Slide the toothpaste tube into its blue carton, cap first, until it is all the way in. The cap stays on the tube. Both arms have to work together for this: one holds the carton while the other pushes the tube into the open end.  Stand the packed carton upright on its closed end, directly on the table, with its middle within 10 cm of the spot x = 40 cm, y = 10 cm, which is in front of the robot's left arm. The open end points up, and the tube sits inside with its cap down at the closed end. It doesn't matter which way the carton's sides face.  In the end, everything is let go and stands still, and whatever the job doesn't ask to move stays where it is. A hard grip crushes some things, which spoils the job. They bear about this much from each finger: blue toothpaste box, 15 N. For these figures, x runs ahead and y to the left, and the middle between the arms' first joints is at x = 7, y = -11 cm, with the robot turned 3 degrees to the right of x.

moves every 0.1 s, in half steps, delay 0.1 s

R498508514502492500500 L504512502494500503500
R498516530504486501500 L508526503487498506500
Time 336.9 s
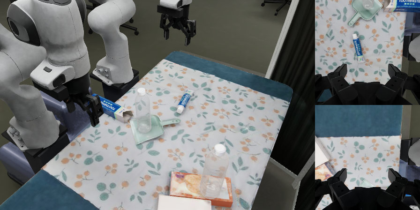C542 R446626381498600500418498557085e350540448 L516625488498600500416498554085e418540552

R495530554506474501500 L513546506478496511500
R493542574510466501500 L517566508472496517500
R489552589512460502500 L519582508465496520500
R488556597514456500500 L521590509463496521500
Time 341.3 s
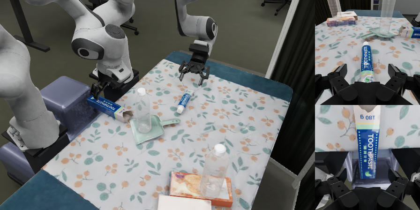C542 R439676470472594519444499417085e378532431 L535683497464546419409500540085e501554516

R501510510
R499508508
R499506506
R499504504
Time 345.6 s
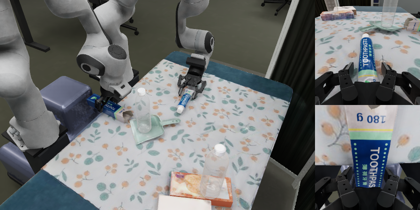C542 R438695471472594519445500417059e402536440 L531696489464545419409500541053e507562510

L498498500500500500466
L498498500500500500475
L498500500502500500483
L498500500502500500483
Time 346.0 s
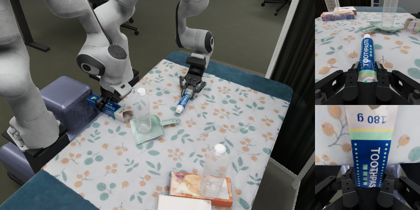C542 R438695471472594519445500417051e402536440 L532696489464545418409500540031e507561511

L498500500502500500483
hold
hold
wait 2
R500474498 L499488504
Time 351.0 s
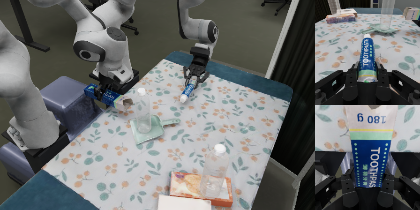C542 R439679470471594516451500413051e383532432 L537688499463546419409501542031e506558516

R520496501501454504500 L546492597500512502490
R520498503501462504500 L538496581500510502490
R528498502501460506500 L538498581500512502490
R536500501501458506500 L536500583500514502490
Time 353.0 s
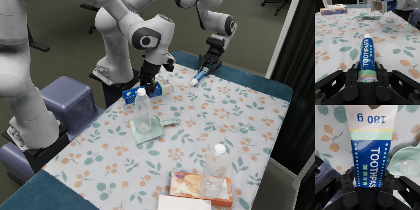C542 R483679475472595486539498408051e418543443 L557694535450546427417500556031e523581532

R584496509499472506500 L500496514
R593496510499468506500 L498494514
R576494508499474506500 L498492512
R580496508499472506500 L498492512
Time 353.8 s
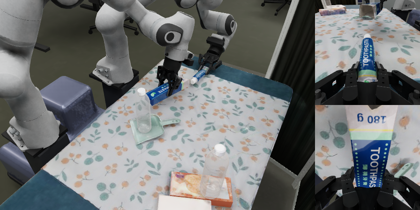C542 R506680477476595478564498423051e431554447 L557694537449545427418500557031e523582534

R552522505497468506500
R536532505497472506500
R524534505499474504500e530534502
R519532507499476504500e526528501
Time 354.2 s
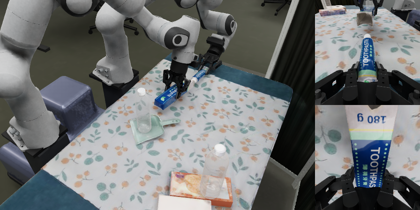C542 R514685477479594474576498435051e437560448 L557694537449545427418500558031e523582534

R515530510502482502500
R513526510504488501500
R513520508504490501500
R511514505504492501500
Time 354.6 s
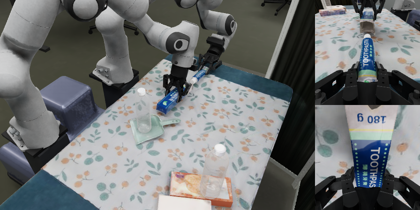C542 R514691477480594471581499441051e440563449 L557694537449545427418500558031e523582534

R511512505504494501500
R511506505504494501500
R509508505
R509508505
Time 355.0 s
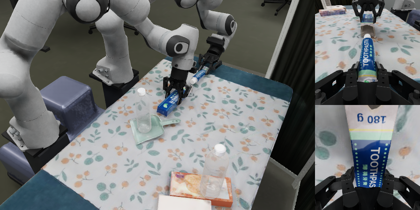C542 R515694477481594470582499443051e441565450 L557694537449545427418500558031e523582534

R509504505
R509500505
R509498505
R509498505
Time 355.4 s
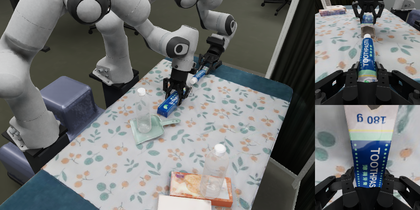C542 R515695477481594470582499443051e441566450 L557694537449545427418500558031e523582534

R507498505
R505498505
R504498502
hold
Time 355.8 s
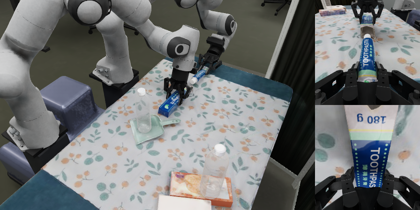C542 R516695478481594472583500444051e442566449 L557694537449545427418500558031e523582534

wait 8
L495500493
L491500489
L484502480
L479502473500498500490
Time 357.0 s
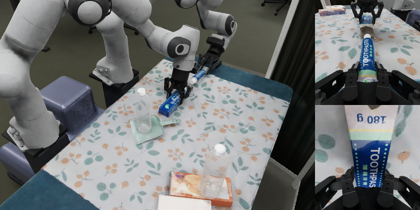C542 R516695478481594472583500444051e442566449 L556694537448545427418500558031e523581534

L476502467
L475498462
L473494458500494498490
L475492457499494496490
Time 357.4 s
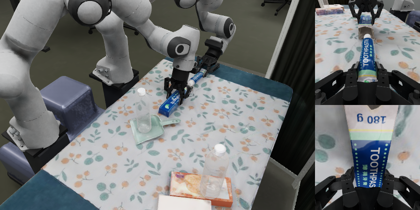C542 R516695478481594472583500444051e442566449 L553696533447545428419498559031e523580531

L476492453499494496490
L476494451497494496490
L476494449497494496490
L479494447497494494490
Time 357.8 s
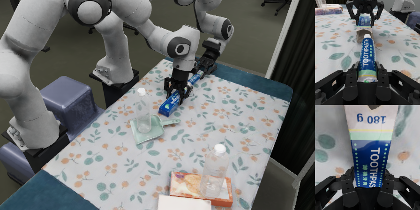C542 R516695478481594472583500444051e442566449 L549695529446545429419497559031e521577528

L477494445497494494490
L477494443497494494490
L474494438497494496490
L472494438497494496490
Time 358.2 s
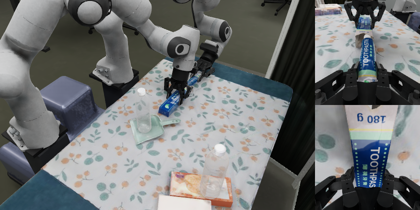C542 R516695478481594472583500444051e442566449 L545695523446545429419497559031e519573525

L480494449497492496490
L484494454497492494490
L487494460497492494490
L489494462497494496490
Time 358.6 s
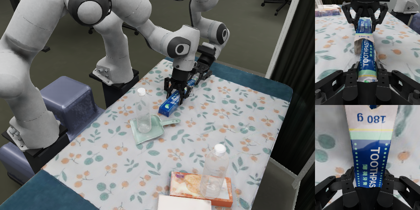C542 R516695478481594472583500444051e442566449 L541695517447545429419497559031e517570522

L488494464497494496490
L494494467497494496490
L496496469497494496490
L498496469497494496490
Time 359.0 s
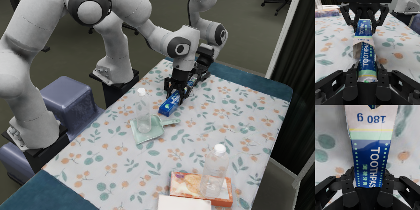C542 R516695478481594472583500444051e442566449 L538695514447545428419497559031e515569521

L496496469497494496490
L498496469497494496490
L499496474497494496490
L503496478497494496490
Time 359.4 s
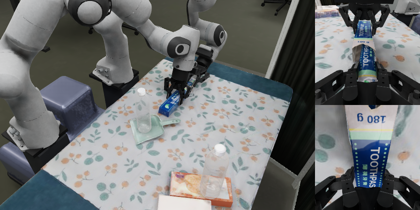C542 R516695478481594472583500444051e442566449 L537695512447545428419497558031e515568521

L506496483497494494490
L508496485497494494490
L508496485497494496490
L506494487497496496490
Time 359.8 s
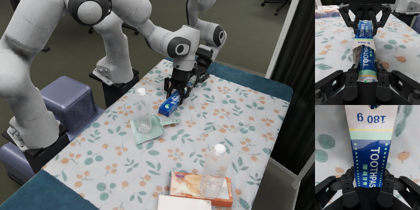C542 R516695478481594472583500444051e442566449 L537695510448545428418498558031e514567521

L503496492
L502498496
hold
hold
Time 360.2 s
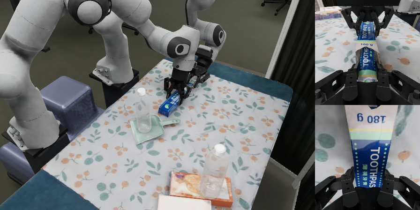C542 R516695478481594472583500444051e442566449 L537694509450545427418500557031e513566521

hold
hold
hold
hold
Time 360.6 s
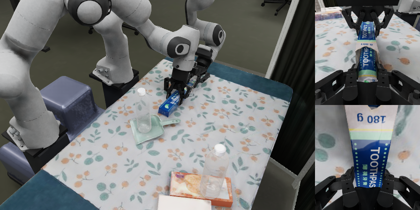C542 R516695478481594472583500444051e442566449 L537694509450545426417501556031e513566521

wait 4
L500502502502500500519
L500502502502500500519
L500500502502500500518
L500500502502500500510
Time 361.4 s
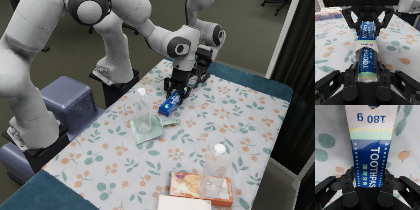C542 R516695478481594472583500444051e442566449 L537694509450545426417501556044e513566521

hold
hold
hold
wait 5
L508488515495500505500
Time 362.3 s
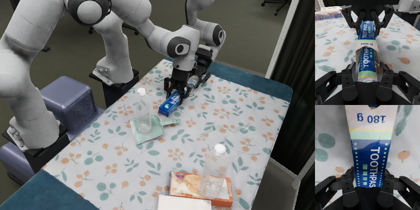C542 R516695478481594472583500444051e442566449 L537695509450546426417501556050e513566521

L518478531491500509500
L536472553487500510460
L547474575487500510460
L545484574489502511460
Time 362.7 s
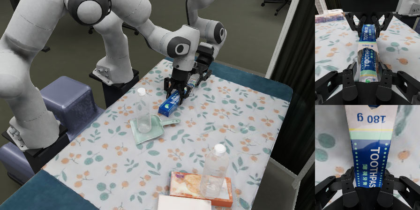C542 R516695478481594472583500444051e442566449 L540691512451543425417501555042e514566524

L546504581491502509463
L546520579493504509471
L538528565495506509480
L530534552495508509489
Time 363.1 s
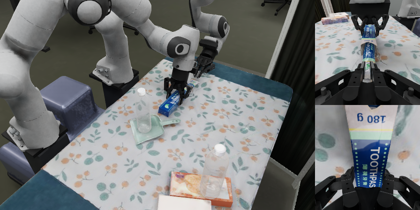C542 R516695478481594472583500444051e442566449 L547689523452541422415502553007e517570530

L523538541495508507500
L505532511495508507500
L488524484495506507500
L471514460493506507500
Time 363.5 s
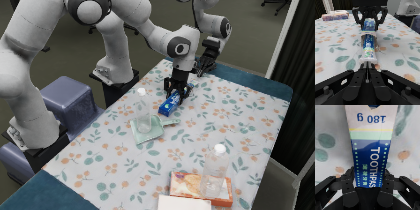C542 R516695478481594472583500444051e442566449 L550693528451541423416500554001e521576533

L460508447495504505499
L453506440496504503499
L450504433
L451498429
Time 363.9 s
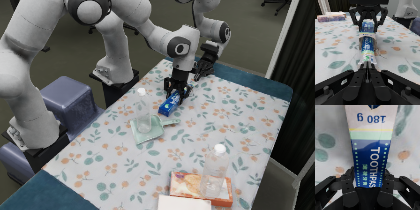C542 R516695478481594472583500444051e442566449 L546695521447538424417499556001e520576530

L451496427
L449498427
L452500431
L460502447
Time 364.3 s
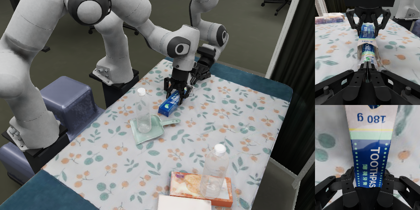C542 R516695478481594472583500444051e442566449 L540694512447538424418499557001e518571526

L467504456
L473504462
L476504467
L478504469
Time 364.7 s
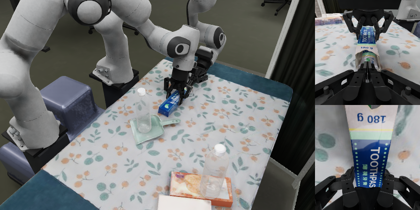C542 R516695478481594471583500444051e442566449 L536694507447538424418499557001e516568524

L481506473
L483506474
L485506474
L483506474
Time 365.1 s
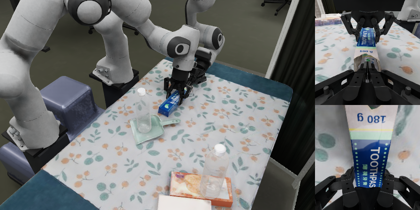C542 R516695478481594471583500444051e442566449 L534694504447538424417499556001e514567523

L485506474
L487506478
L490506483
L494506487
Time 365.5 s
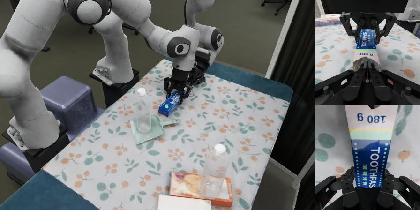C542 R516695478481594471583500444051e442566449 L532693502447538424417499556001e514566523

L495508489
L495508489
L495506489
L497506492
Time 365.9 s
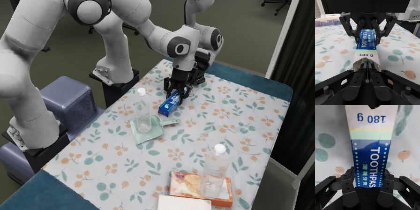C542 R516695478481594471583500444051e442566449 L532693502448538424417499556001e513566522

L497506496
L498506498
L498506500
L498506500
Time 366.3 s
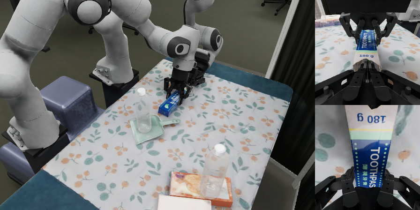C542 R516695478481594471583500444051e442566449 L532694501448537423417500556001e513566523

L498506500
L498506500
L498506500
L498506500
L498506500
L498506500
L498506500
L501504504
L505502509
L517496526
L527492542
L542478564502500500540
L556466584502502500540
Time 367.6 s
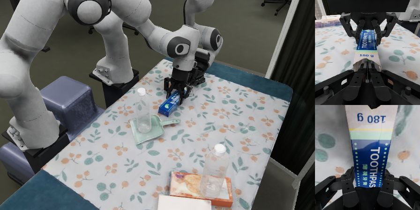C542 R516695478481594472583500444051e442566449 L533693502449537423417501555003e514566524

L548464579502502502540
R498494500502502496500 L546448579499504506540
R498486500507502493500 L545436576499504508540
R496482498509502491500 L541432572501506508540
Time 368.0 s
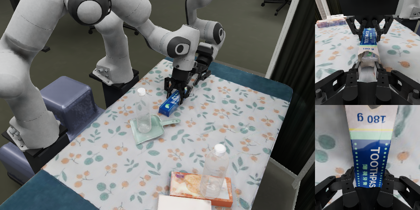C542 R517695479482594472583499444051e442566449 L539690511451539422416503554033e514565528

R493474493512504487500 L543424574501506508540
R489466489514508484500 L543416576503506508539
R488464486512508481500 L537418571503504508531
R488456484513514475500 L533420571503504508522
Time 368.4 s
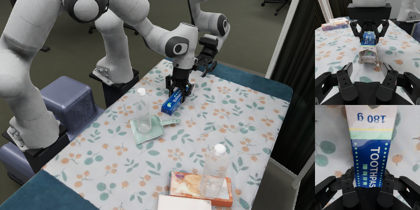C542 R519693480489597478582496443051e440563448 L546682518451538422416504554066e513565532

R488450486512518467500 L530424568503504508514
R492450485511524461500 L517442555503504508506
R492450483506526456500 L509458541503504510500
R490452481502528456500 L500470528503506510500
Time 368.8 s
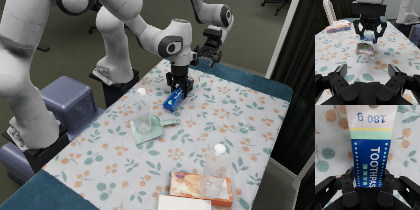C542 R522687481504599486575487435051e435556446 L550675524452539421416504554084e512563535

R490456483500530456500 L495476524503506510500
R490460487501532458500 L495478522503506510500
R490462487501532458500 L497480522503506510500
R492464485503534458500 L499482520503504508500
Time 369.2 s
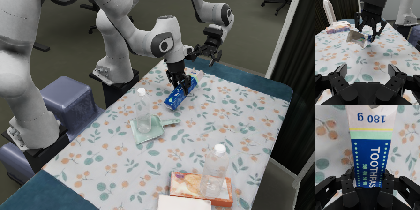C542 R525682480524596484559472424051e428551448 L550673525450538422416503555084e512563535

R492464485505534458500 L502490518
R492466485507536459500 L500498512
R492468485509536459500 L499504504
R490470487513536461500 L498506500
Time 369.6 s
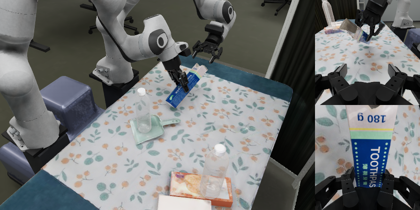C542 R526677479542589480538463415051e423549451 L550671528448537423417500556084e512563536

R490472487515534462500 L498506498
R488476486519532462500 L500504498
R488478486521532460500
R483482488525528461500 L502498496
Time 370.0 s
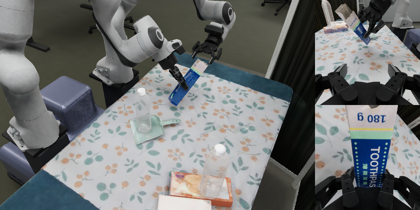C542 R527673479556580477514464408051e419548455 L550672528448537423417499556084e513564536

R483486490527524461500 L502496496
R481490492529518459500 L501498496
R479494491529514459500
R479498493530508457500
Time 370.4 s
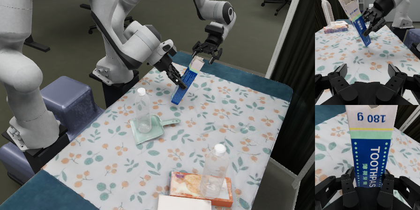C542 R527672479570569481498475403051e416548458 L550672528447537423417499556084e513564536

R478500495528502455500
R478502501526494453500
R475504507522490454500
R477502509516490466500
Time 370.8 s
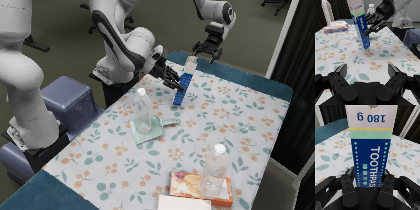C542 R526672479583554488493489401051e415548460 L550672528447537423417499556084e513564536

R477502509514490470500
R481502510512488471500
R483502506510488473500
R483508506505488474500
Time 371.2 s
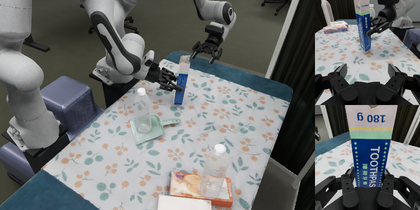C542 R524673480591541496497497400051e415548461 L550672528447537423417499556084e513564536

R483510508505488476500
R485508506504490482500e509508507
R487506504503492490500e508504501
R492504501501494494500
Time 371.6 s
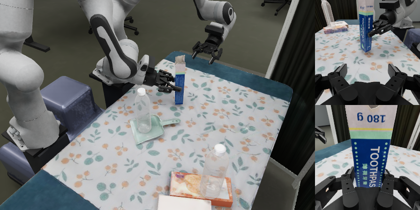C542 R522674482595531500501499400051e415549463 L550672528447537423417499556084e513564536

R497500496
R497498494
R497500494
R495502493
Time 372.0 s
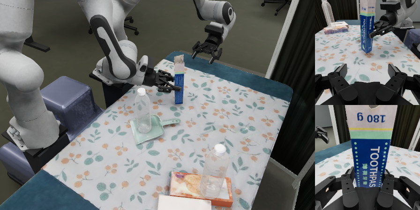C542 R522674482595530502502499400051e415550464 L550672527448537423417500556084e513564536

R495500493
R496500498
hold
R500496502
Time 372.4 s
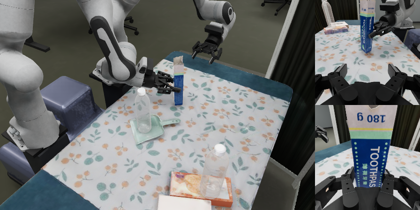C542 R521674481596529502503499400051e416550463 L550672527448537423417500556084e513564536

R500496502
R500496500
R500496500
hold
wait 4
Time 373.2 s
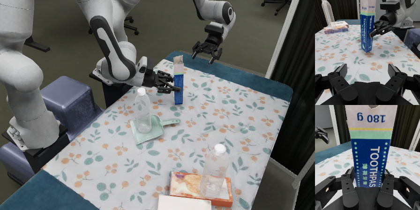C542 R521674481596529503503499400051e416550463 L550672528448537423417500556084e513564536

hold
R500506500499500504500
R500510500
R500516500499500506500
R500522502501500508500
R500522502501500508500
R502522502499500506500
R504522502
R504520502
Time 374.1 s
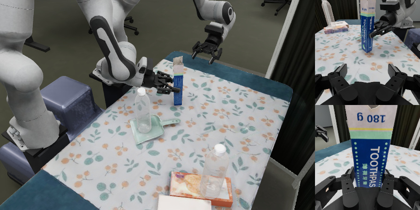C542 R521675481595531502503499400051e416550463 L550672528448537423417500556084e513564536

R504520502
R503520504
R503520504
R503520504
R506518503
R508512503
R508506503
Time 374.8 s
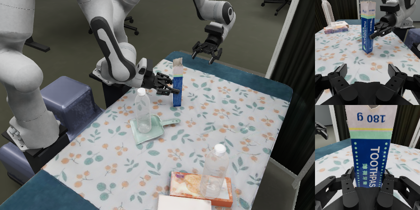C542 R520677481595532502503498400051e416550463 L550672528448537423417500556084e513564536

R505504505
R501504504
R500504502
R498504502
